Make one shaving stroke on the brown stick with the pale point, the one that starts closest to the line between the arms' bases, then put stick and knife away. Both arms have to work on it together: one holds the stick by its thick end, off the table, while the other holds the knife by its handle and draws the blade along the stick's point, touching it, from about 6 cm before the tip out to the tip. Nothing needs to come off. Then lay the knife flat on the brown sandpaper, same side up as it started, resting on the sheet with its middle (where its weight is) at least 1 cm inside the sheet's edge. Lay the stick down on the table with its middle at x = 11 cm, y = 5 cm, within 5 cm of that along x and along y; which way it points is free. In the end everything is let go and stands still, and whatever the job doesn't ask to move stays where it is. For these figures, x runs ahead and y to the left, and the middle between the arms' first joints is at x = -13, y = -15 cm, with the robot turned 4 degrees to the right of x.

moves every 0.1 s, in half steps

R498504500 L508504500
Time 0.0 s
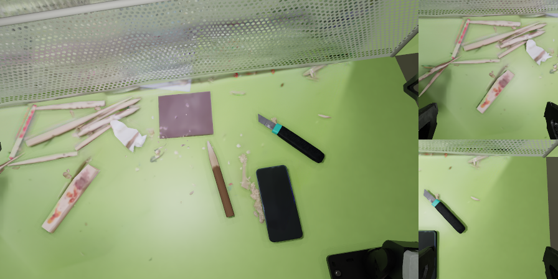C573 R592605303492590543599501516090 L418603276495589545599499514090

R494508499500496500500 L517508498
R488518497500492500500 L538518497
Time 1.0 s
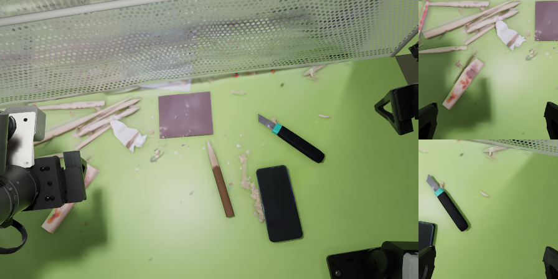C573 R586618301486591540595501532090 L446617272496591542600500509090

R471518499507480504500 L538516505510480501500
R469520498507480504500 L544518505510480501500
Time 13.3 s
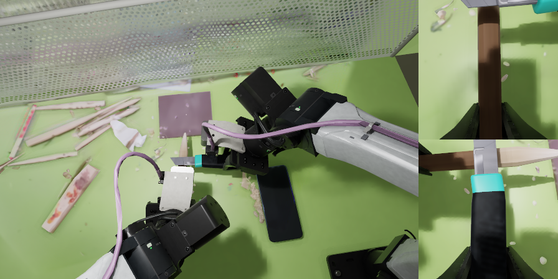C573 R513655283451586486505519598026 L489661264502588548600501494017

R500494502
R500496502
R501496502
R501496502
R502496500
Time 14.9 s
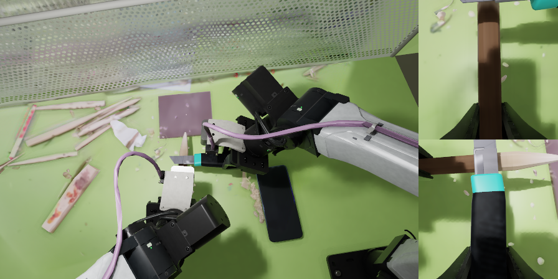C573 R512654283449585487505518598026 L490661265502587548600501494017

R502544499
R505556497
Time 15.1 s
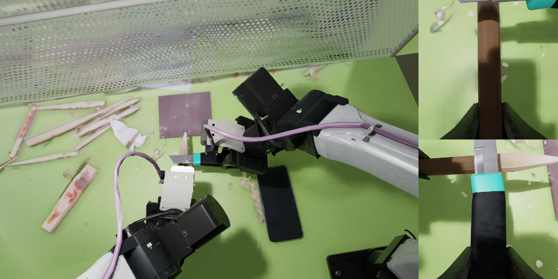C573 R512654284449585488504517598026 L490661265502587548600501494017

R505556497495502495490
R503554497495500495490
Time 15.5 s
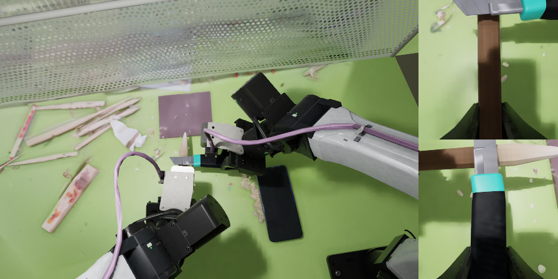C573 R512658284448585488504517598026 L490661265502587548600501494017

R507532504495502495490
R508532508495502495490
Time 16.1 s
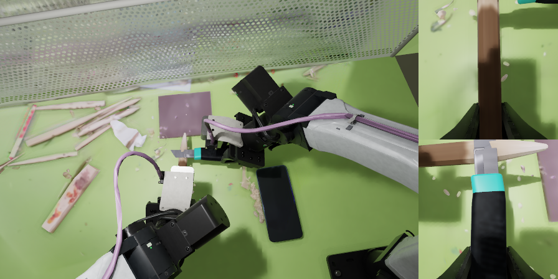C573 R512660288449585489505516598026 L489661264502588548600501494017

R508524535495498495490
R508526533493496494490
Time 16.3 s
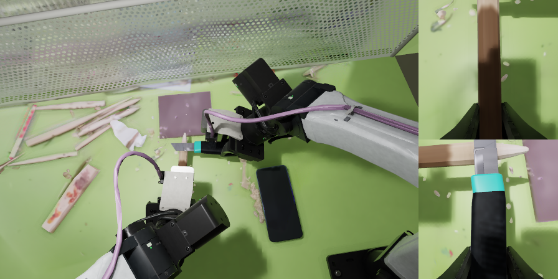C573 R512660292449585490506515599026 L489661264502588548600501494017

R508528533493496496490
R509528531493496496490
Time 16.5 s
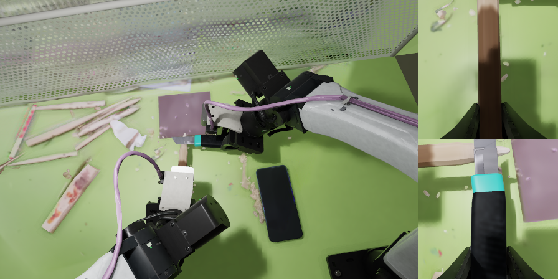C573 R512661297449585490506515599026 L489661264502588548600501494017

R509530529491498496490
R507528529491496496490
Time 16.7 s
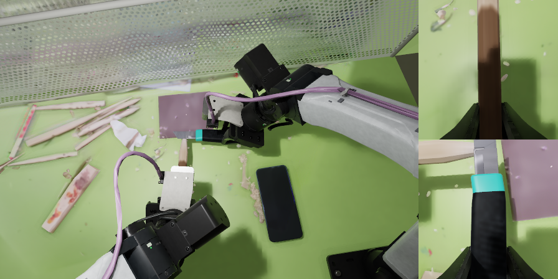C573 R513662299449586490506515599026 L489661264502588548600501494017

R505528528490496498490
R505526528490496498490
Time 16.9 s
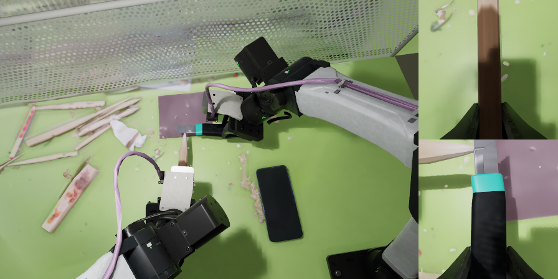C573 R513662303449586491506514599026 L489661264502588548600501494017

R507516520490496498490
R504504516490496498490
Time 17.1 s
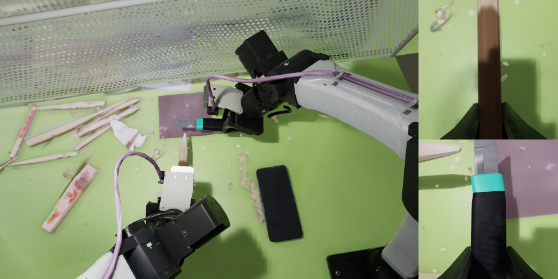C573 R513662307450586491506514599026 L489661264502588548600501494017

R504492507488498497490
R504484501488498497490
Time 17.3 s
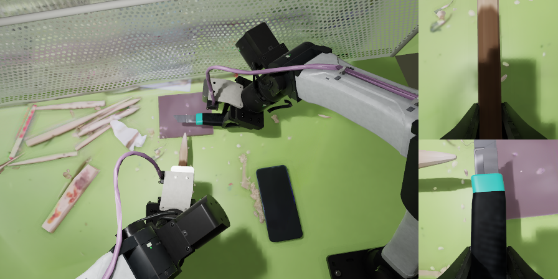C573 R513660308449586491506513599026 L490661264502588548600501494017

R506488493486498497490
R507492487486498497490
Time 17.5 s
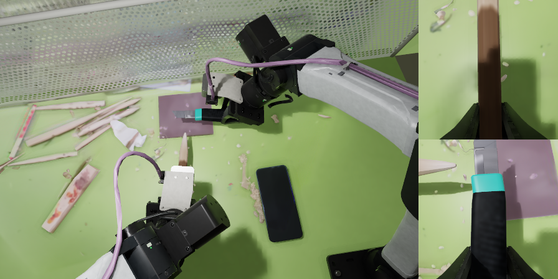C573 R513657310449586492505513599026 L490661264502588548600501494017

R508502485486498497490
R505508487488498499490
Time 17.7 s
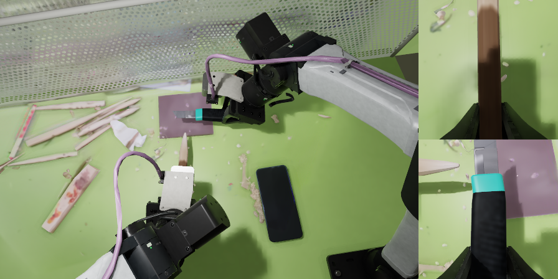C573 R513656309450586490505514599026 L490661264502588548600501494017

R505512489490498499490
R502512490490498499490
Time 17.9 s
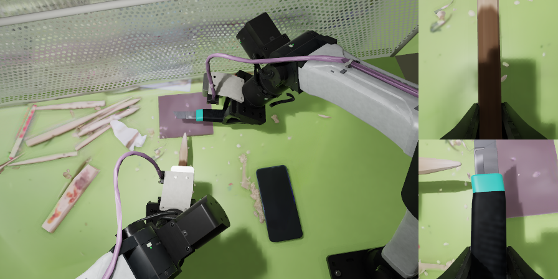C573 R513656309450586490505515599026 L490661264502588548600501494017

R502512492492498500490
R502512492492498500490
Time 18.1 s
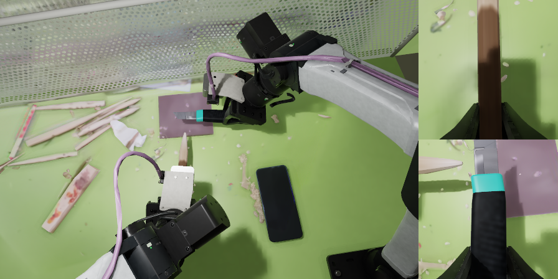C573 R513656308450586489505515599026 L490661265502588548600501494017

R501512494492500500490
R501512496494500499490
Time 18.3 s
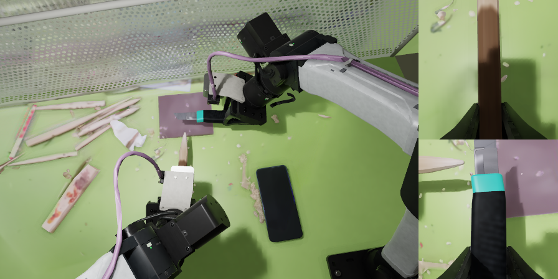C573 R513656308450586488505517599026 L490661265502588548600501494017

R501510496
R500506498
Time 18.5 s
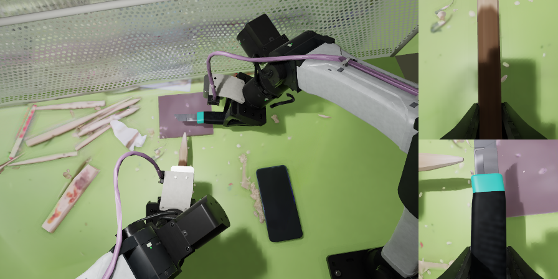C573 R514657308450586487505518598026 L490661265502588548600501494017

hold
hold
R488504505502498500490 L485504494
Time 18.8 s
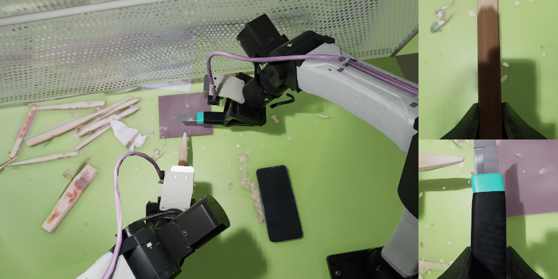C573 R514657308450586487505518598026 L490661265502587548600501494017

R479508509506498500490 L472506489500498500490
R460514519511496499490 L443514479500496502490
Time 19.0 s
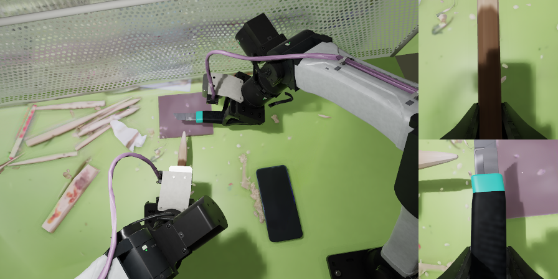C573 R513658309450586486505518598026 L489659264504587550600499495017

R448518526516496500490 L417526471497494503490
R441518530519496499490 L411532467496494507490
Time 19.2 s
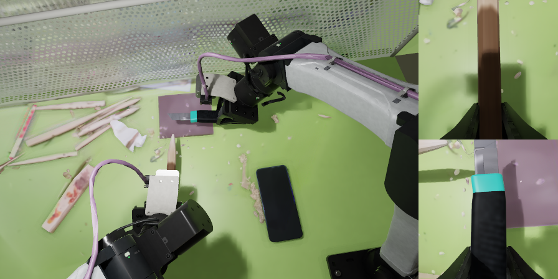C573 R509659310450586487502516599026 L482660263502586550600499498017

R442520533521498497490 L412532465497496505490
R446520536523500498490 L414530466495496505490
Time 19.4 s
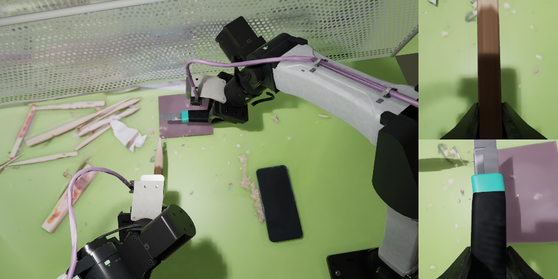C573 R504661311450586489500513599026 L476661261502586551600498500017

R447522540523500498490 L407534462494496507490
R463516532519502497490 L436530469492500506490
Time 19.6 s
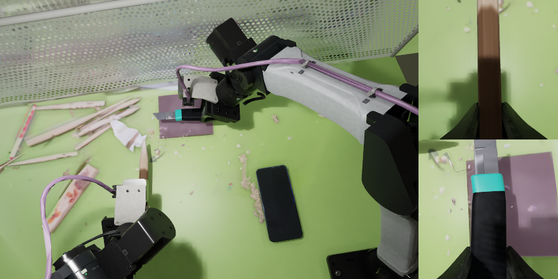C573 R500663313450586492499509600026 L469662260500585553600498503017

R472524528515504498490 L439538464490502508490
R480526524513504497490 L441544464488504507490
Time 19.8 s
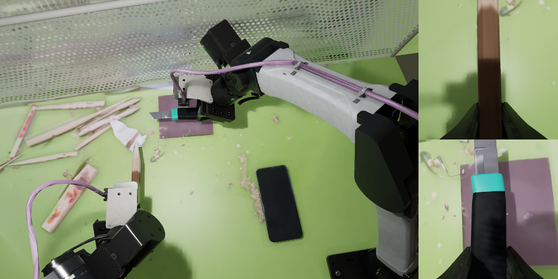C573 R498664314450587493498507600026 L465663259499585553600498504017

R480532524513504497490 L434548460488502505490
R482526520511504499490 L453540465488504505490
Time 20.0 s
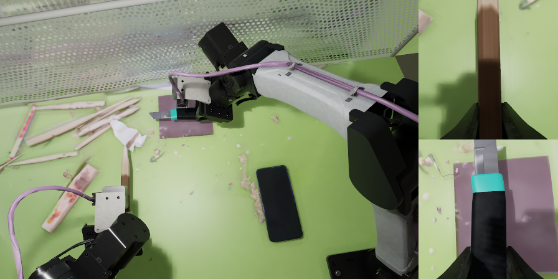C573 R498667315451587494498506600026 L461664257498585553600499506017

R485524517511504499490 L471544470488508505490
R487520517510504501490 L480548472486508505490
